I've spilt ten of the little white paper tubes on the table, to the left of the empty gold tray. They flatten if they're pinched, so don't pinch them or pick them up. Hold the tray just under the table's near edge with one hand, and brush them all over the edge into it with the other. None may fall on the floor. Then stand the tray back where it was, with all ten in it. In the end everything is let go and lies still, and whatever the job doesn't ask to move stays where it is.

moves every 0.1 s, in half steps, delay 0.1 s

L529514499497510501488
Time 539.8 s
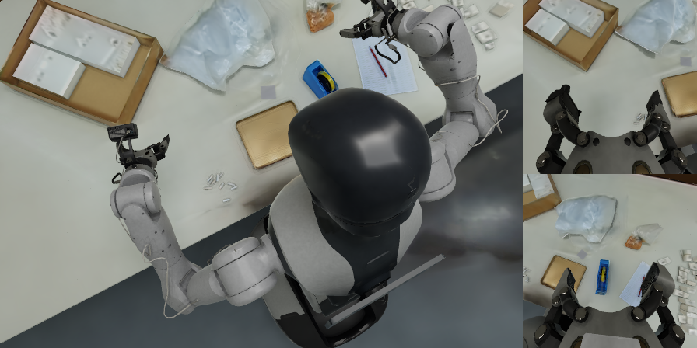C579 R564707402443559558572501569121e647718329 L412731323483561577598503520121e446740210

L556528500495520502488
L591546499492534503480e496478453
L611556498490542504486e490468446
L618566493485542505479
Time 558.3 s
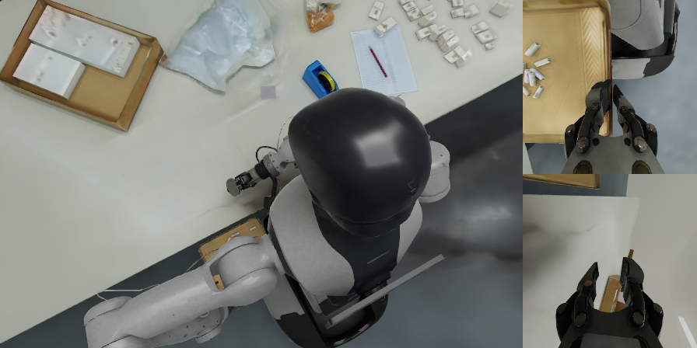C579 R476765293420538454466408483039e606735341 L491794206547585524545500411002e425670204

R565454620e581430534 L497438507
R568456619e581430525 L471464555
R570460622 L450486600
R572462623503514497500 L432496632505502504499
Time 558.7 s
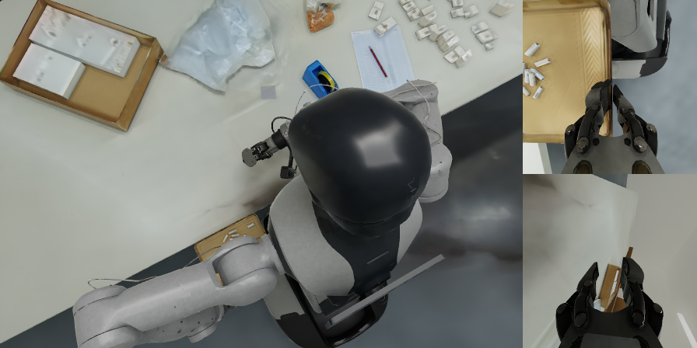C579 R488757312420538454467407482039e620725344 L487788215548585522545497411002e426660209

R574466624502526494500 L434494633506502502499
R581468614502526496500 L444494635507502503499e505486504
R583472613502526496500 L450494637507502505499e499504497
R584472615502526496500 L477496633
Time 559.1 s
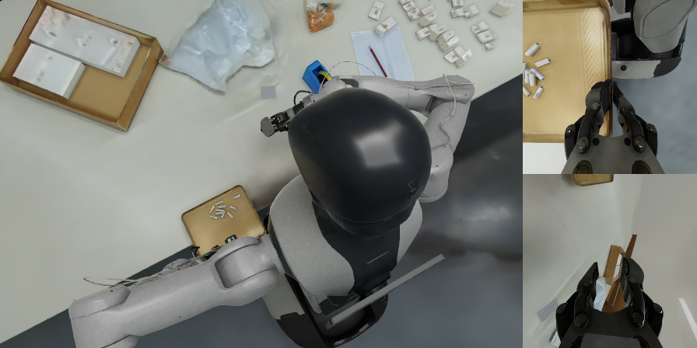C579 R503750336414540469462408489039e637714341 L476787240548585522545498411002e427658209

R585472613503526497500 L500496641506504502499
R585472613503526497500 L533496635505504498499
R587474614502526496500 L548496628506504500499
R586472616502528496500 L566496618506504500499
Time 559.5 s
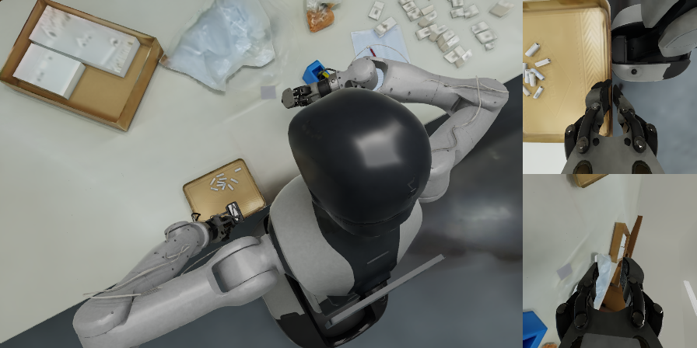C579 R519744359410542484459409495039e649704334 L480788265547586520543498410002e426677203

R586472616502528496500 L578492615507502499499
R551482569502516496500 L582492614508500497499
R518494525 L583490619509502495499
L582492614506502496499
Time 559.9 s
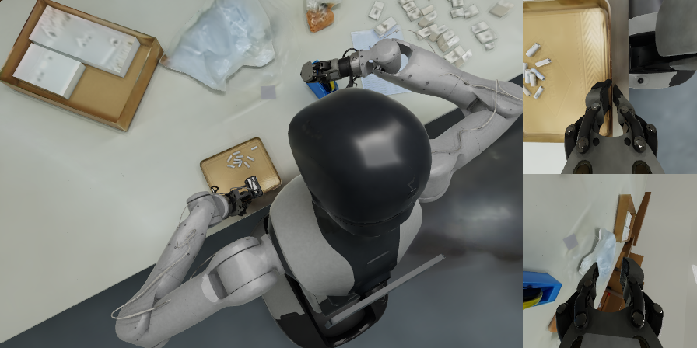C579 R530741374410544496456410499039e653699329 L496789286547586520541499409002e432715201

L581492612
L580494609503504499499
L579496607
L575502601503504499499
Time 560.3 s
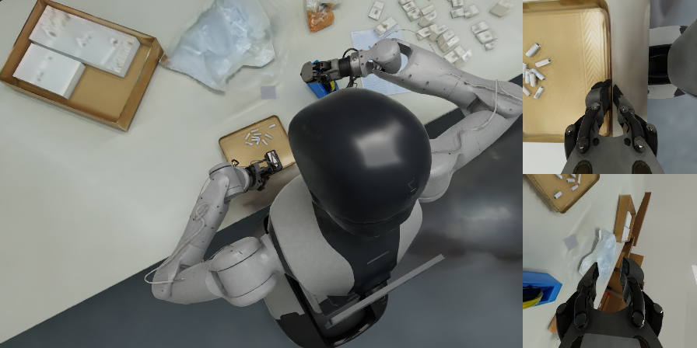C579 R530741373410544496456410499039e653699329 L514789309548585520540499408002e443740223

L573508595
L542530561
L517546527e509504525
L500544504e495496507
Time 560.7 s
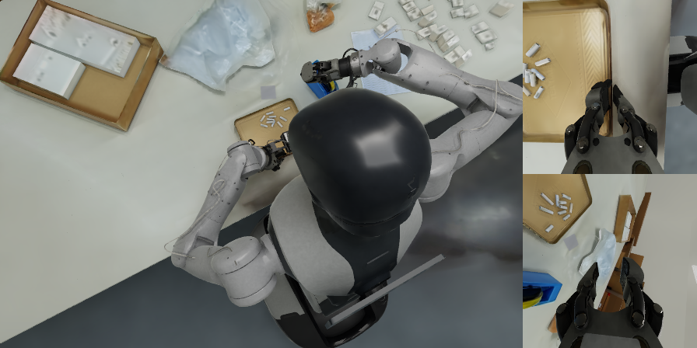C579 R530741373410544496456410499039e653699329 L522795319549584521539500408002e449746235

L497526501
L497512503
L497506501
L496504498
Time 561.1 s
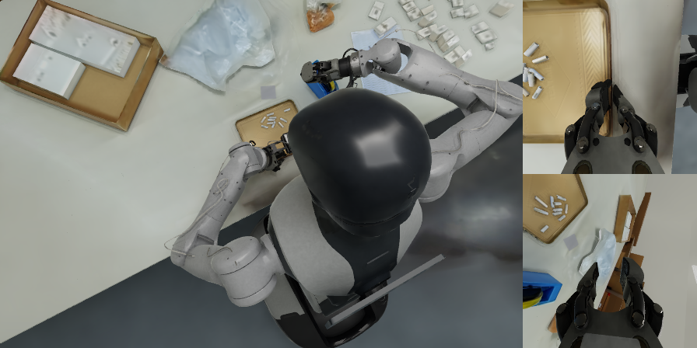C579 R530741373410544496456410499039e653699329 L522797320549584521539500408002e449745236

L496504498
L496504498
L496504498
L496504498
L496504498
L496504498499502502529
L496504498499502502529
L497498501502500501521
L499496502502500501505
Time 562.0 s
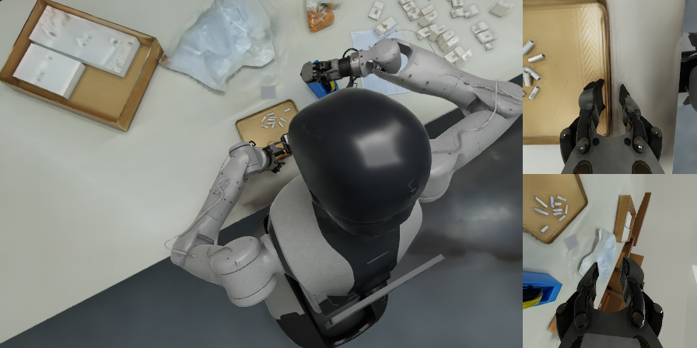C579 R530741373410544496456410499039e653699329 L521798320548585520538500408029e449745236

hold
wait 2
L502482501
L502466501
L491446501503500499509
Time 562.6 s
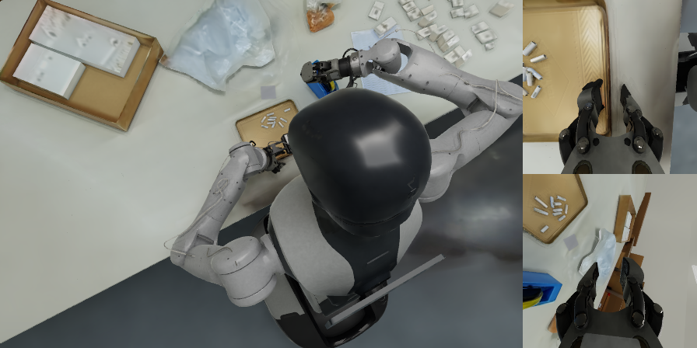C579 R530741373410544496456410499039e653699329 L522793319549585520538500408030e447744236

L480434496502500501509
L450430486502500501522
L428430476502500501518e431440473
L412434472501498503527e424426464
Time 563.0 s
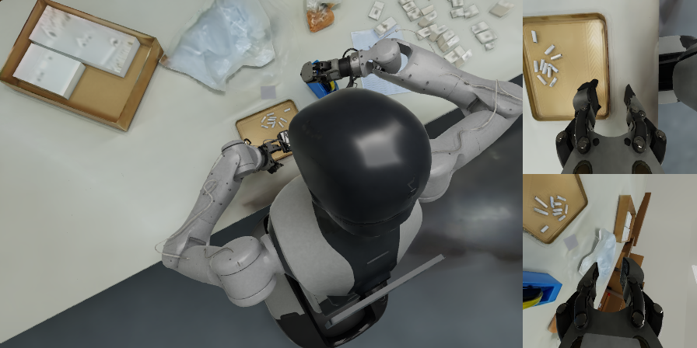C579 R530741373410544496456410499039e653699329 L514781315550584520538499408052e441738233

L414434473503498503518
L448462485503500503510
L481488499
hold
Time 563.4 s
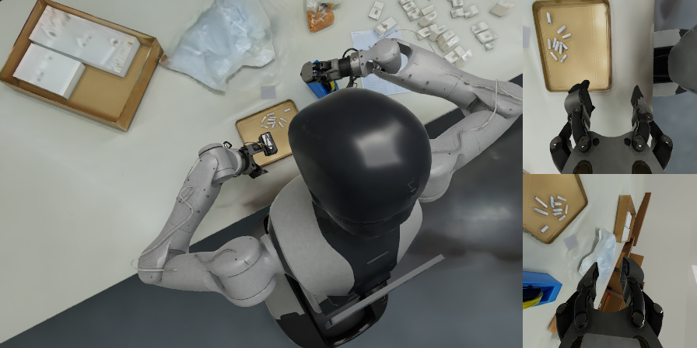C579 R530741373410544496456410499039e653699329 L503773312549585521539500408069e432729228

hold
hold
hold
hold
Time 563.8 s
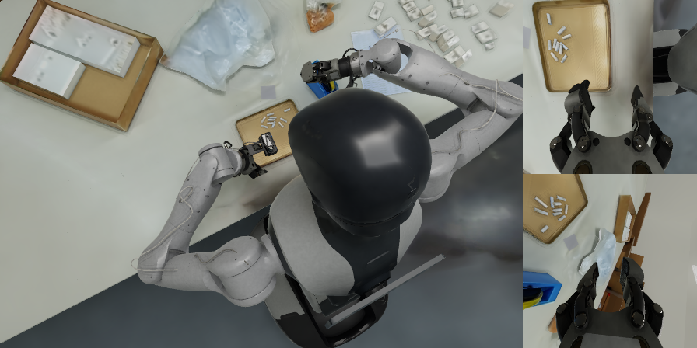C579 R530741373410544496456410499039e653699329 L503773312549585521538501408069e432729228

hold
hold
hold
hold
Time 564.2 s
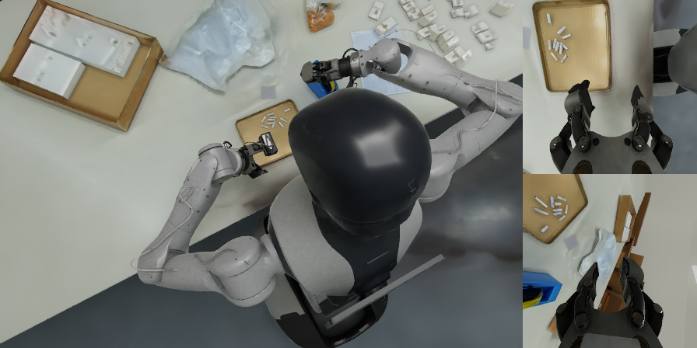C579 R530741373410544496456410499039e653699329 L503773312549585521538501408069e432729228

hold
hold
hold
hold
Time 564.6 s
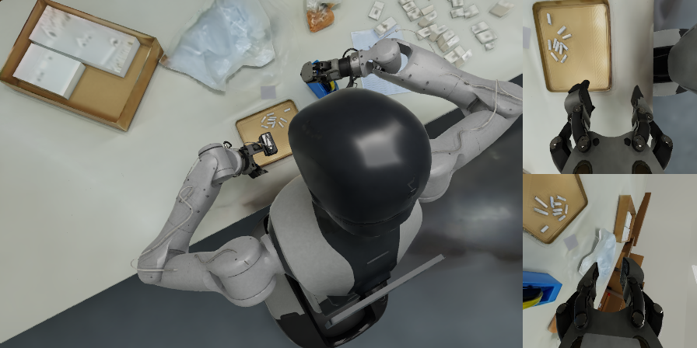C579 R530741373410544496456410499039e653699329 L503773312549585521538501408069e432729228

done
